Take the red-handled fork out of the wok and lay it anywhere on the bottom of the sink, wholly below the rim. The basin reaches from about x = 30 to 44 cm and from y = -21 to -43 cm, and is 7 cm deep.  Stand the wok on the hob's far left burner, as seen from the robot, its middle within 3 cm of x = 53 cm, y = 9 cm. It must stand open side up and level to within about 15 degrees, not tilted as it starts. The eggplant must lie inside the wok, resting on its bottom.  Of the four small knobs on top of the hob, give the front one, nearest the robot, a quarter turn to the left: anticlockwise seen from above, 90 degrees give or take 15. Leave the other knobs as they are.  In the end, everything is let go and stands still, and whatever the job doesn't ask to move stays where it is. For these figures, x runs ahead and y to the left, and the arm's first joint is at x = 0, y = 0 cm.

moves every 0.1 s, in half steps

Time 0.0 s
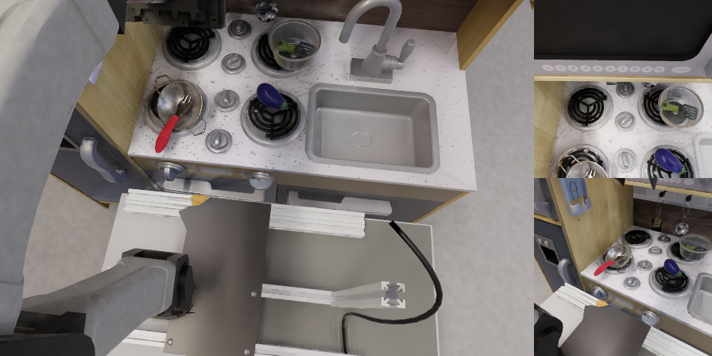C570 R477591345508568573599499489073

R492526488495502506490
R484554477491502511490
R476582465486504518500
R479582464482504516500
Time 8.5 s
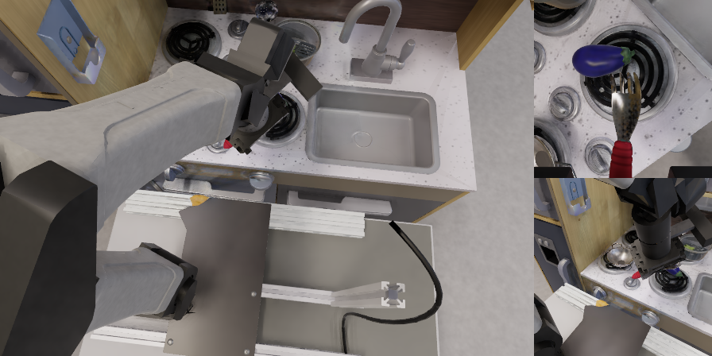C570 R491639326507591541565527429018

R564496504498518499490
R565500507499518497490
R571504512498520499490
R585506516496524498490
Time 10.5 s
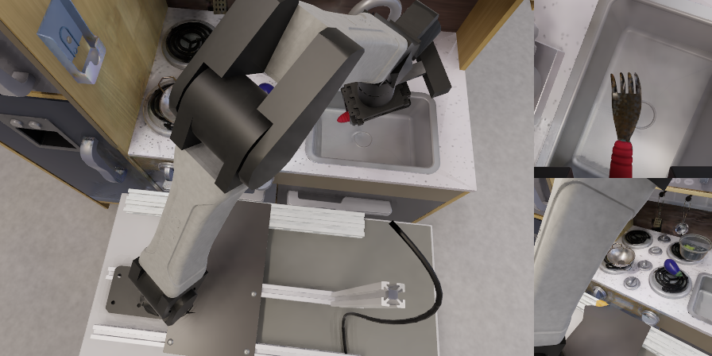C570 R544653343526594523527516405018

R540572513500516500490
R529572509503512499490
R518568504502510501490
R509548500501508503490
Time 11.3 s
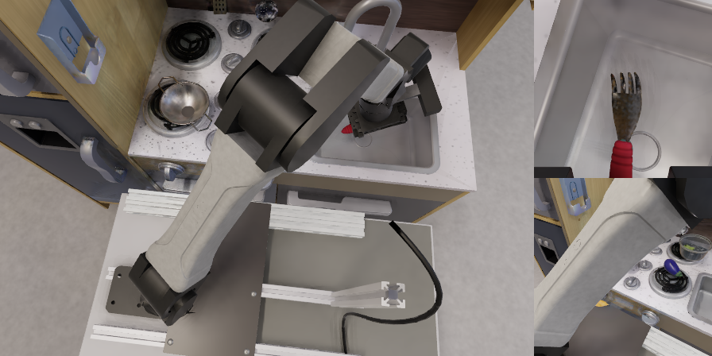C570 R550670346529593522523516404018

R499534493500506504490
R499530493500506504490
R499528493501506503490
R502526496501506503490
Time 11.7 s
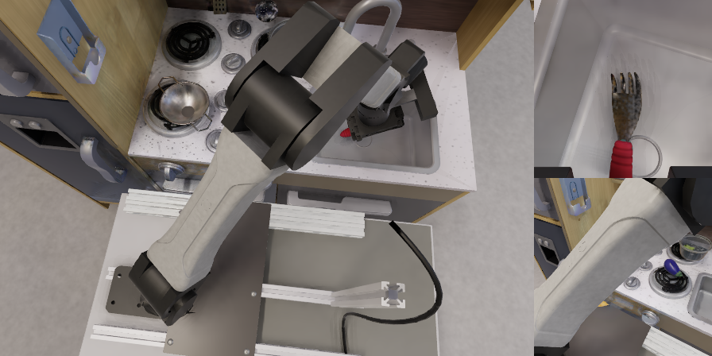C570 R550673346528593522523516404018

R501526494501506503490
R499526493501506503490
R499518493501504503490
R497512492501504503490
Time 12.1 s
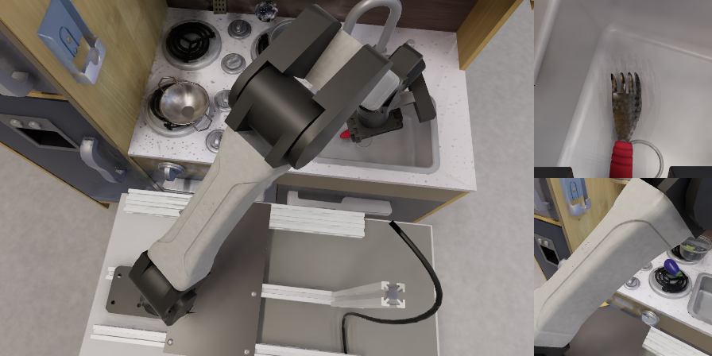C570 R550675346529593522523516404018

R497510492500504504490
R497512492500504504490
R497510492501504503490
R496510494501504503490
R495508496
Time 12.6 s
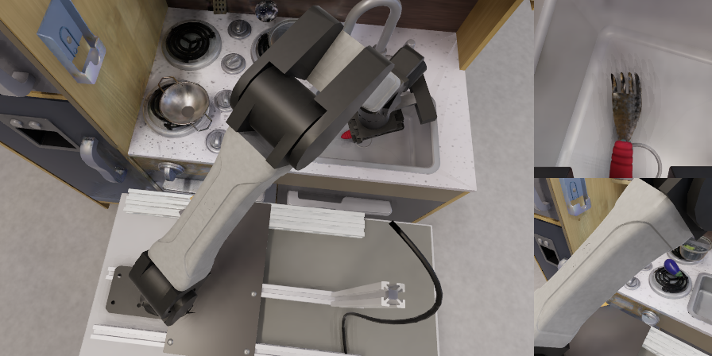C570 R551675346529593522521516404018

R492508494
R492508494
R494506495
R496502498
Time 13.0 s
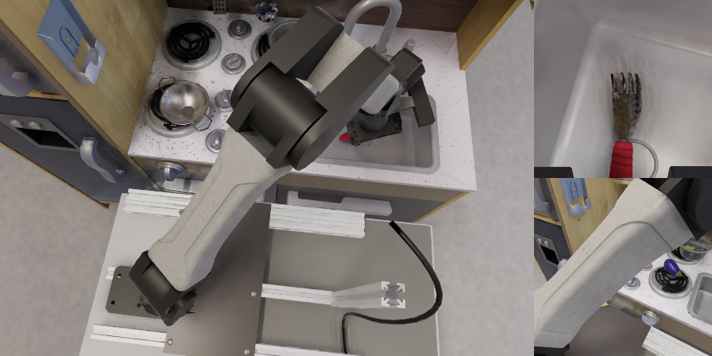C570 R550676345528594521520516403018

hold
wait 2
R500500500500500500517
R500500500500500500517
R500500500500500500516
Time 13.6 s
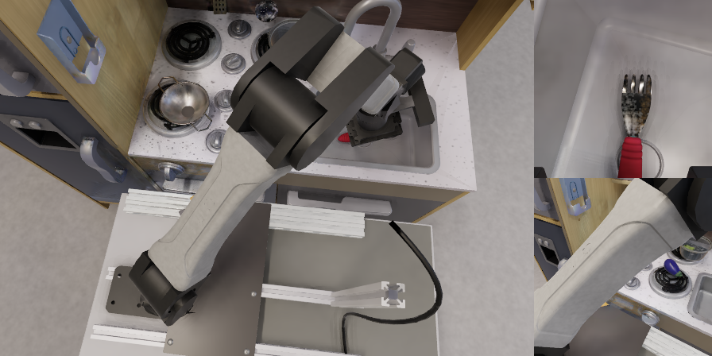C570 R549676346527593523521518404035

R501502494
R501502494
R501502492
R497454488497504503500
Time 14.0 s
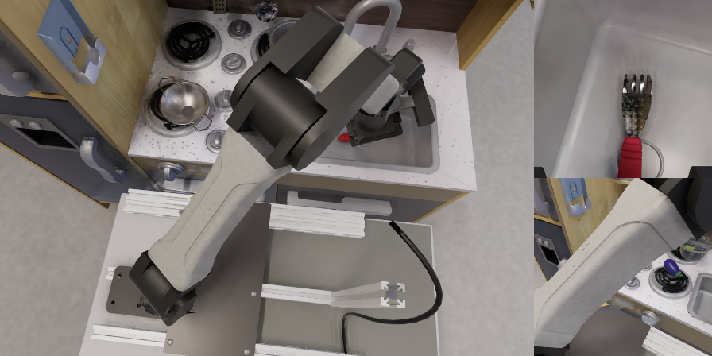C570 R549676346527593523520518404035

R490408483496508505500
R484362486499516506505
R499320508510520498505
R514348522513516490509
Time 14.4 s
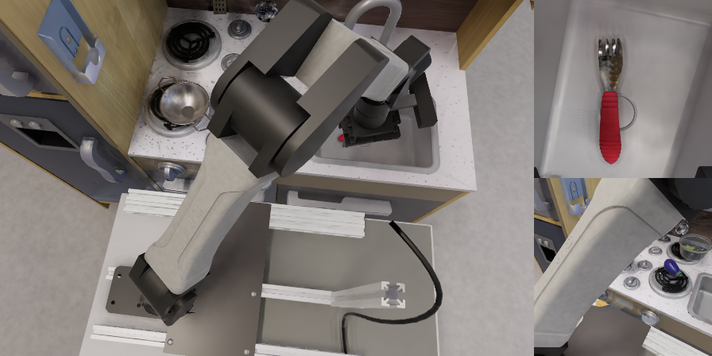C570 R543663340518597515512513402040

R500366530514524493506
R471380526509534504500
R446388522508542512505
R446386542514546508505
